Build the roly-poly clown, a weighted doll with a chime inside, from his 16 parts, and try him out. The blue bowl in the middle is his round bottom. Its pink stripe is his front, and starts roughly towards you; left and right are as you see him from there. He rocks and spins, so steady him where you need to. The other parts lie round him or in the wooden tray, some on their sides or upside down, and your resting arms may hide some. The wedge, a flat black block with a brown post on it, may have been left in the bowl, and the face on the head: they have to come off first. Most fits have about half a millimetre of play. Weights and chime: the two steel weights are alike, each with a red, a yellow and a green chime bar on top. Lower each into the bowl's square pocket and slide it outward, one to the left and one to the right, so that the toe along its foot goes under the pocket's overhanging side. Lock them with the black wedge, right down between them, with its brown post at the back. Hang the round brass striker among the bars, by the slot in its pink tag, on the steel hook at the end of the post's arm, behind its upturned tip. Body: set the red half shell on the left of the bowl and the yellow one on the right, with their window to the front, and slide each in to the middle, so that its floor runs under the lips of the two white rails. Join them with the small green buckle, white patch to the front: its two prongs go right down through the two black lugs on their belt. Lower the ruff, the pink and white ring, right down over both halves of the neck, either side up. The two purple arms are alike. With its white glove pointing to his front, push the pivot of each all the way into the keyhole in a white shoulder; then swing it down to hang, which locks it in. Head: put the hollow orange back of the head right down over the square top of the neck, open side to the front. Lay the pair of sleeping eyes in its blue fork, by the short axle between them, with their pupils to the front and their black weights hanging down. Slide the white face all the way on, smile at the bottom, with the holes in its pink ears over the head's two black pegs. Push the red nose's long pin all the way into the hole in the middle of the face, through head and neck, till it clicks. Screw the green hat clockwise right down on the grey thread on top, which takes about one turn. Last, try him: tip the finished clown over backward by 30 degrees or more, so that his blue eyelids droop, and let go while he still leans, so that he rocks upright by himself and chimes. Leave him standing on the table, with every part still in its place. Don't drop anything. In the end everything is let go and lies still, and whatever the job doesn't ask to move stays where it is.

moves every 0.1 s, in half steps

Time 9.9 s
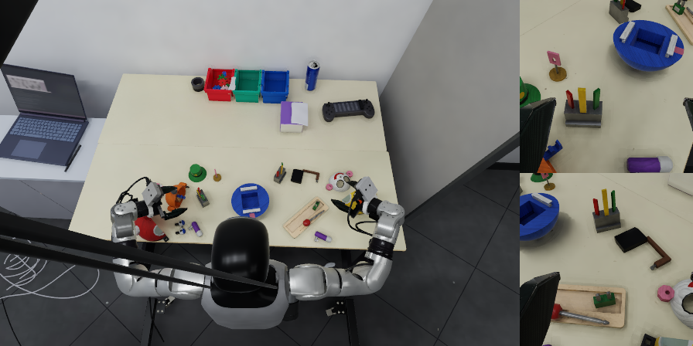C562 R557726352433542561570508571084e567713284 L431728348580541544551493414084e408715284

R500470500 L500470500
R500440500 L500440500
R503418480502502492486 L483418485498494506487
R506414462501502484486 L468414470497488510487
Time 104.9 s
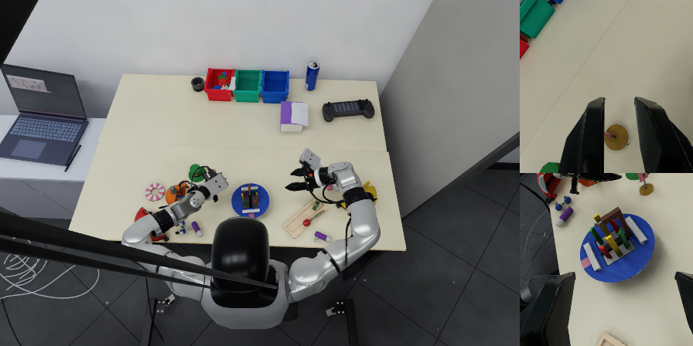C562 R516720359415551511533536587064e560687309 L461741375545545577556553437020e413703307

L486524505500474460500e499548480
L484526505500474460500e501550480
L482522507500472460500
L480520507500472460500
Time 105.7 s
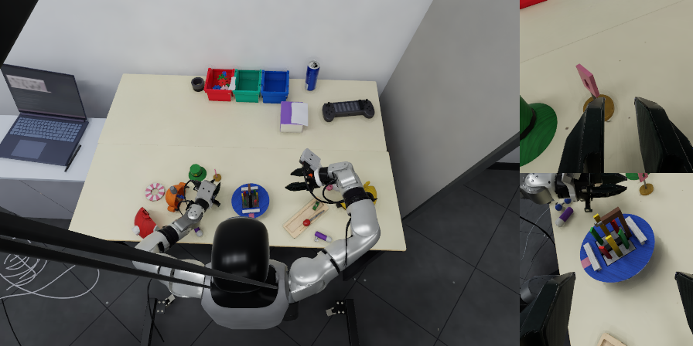C562 R516720359415551511533536587064e560687309 L454754376534530589590518460020e415718301

L480520501499484476500
L488514501499488482500
L490512499499492486500
L492514496499492486500
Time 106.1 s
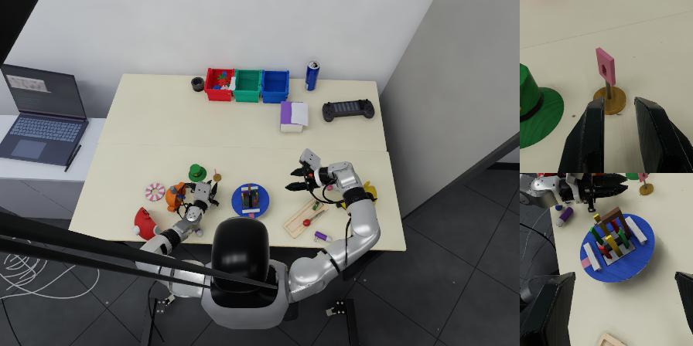C562 R516720359415551511533536587064e560687309 L451757377529527592594509468020e416721300

L492516494499492486500
L492514496499492488500
L492514496497494488500
L494512494497496490500
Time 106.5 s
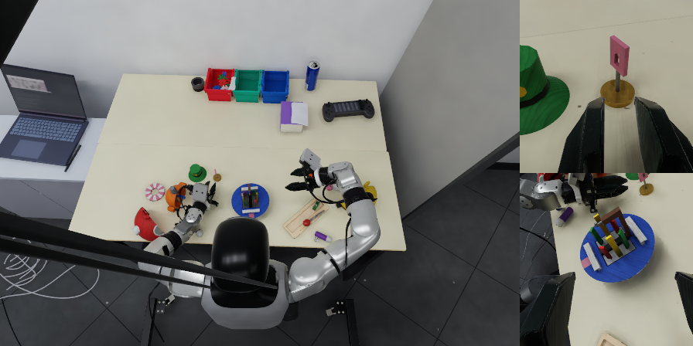C562 R516720359415551511533536587064e560687309 L449759377526526593596503472020e417723300

L498510494498498492500
L504506494
L506504494
L506504492
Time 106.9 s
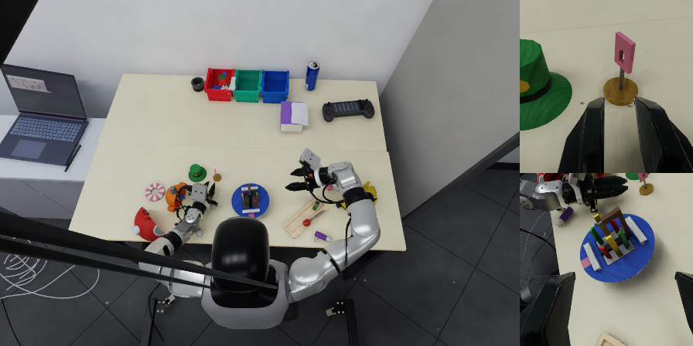C562 R516720359415551511533536587064e560687309 L448759377526526593596501473020e418724299

L506504492
L506502494
L504500498
hold
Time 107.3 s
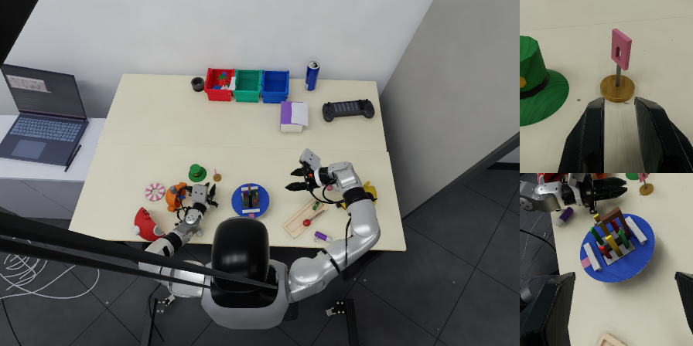C562 R516720359415551511533536587064e560687309 L449760376527526593596500473020e418724299

hold
L509510524502500502500
L517520547
L513522559
L503520554502500508500
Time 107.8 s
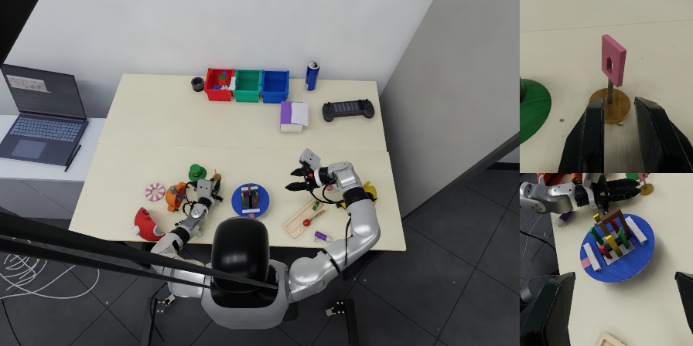C562 R516720359415551511533536587064e560687309 L453762384527525593596499472020e424727304

L496512536502500506500
L493504518
L494498506
L500494504502500502481
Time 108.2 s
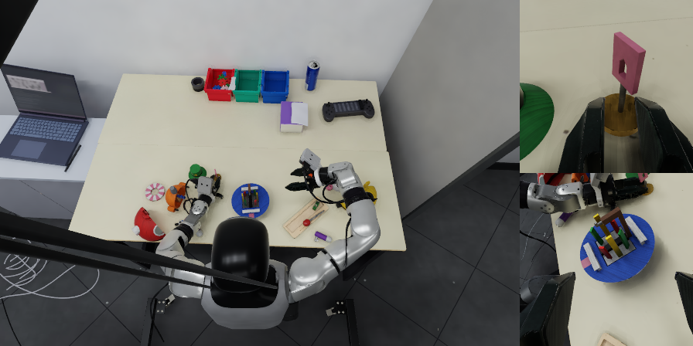C562 R516720359415551511533536587064e560687309 L452764386526525593596500473013e428728307

L502494504502500502481
L502496504500502502494
L504496504
L502496502
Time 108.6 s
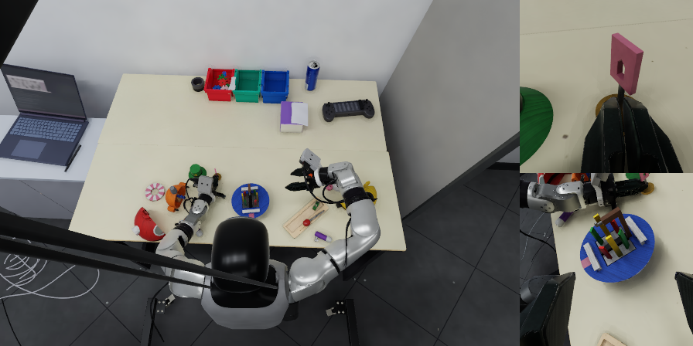C562 R516720359415551511533536587064e560687309 L452764387526525593596500473003e427728307

hold
L500482500
L500466500
L502452500
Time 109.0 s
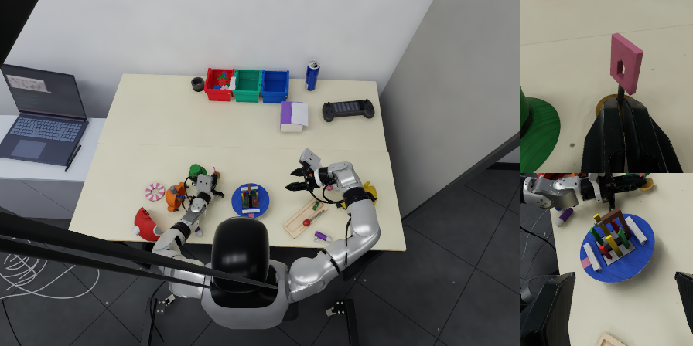C562 R516720359415551511533536587064e560687309 L452760387527525593596502472003e425726307

L506452498
L506468500
L504484500
L500492502
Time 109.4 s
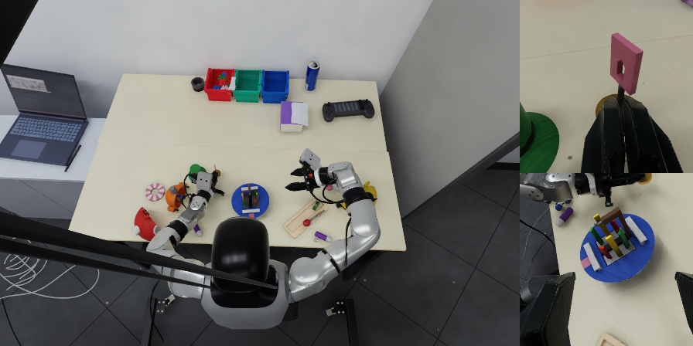C562 R516720359415551511533536587064e560687309 L453755386528526593596502471003e422723306

L496494502
L494496504
L494496504
L494496502
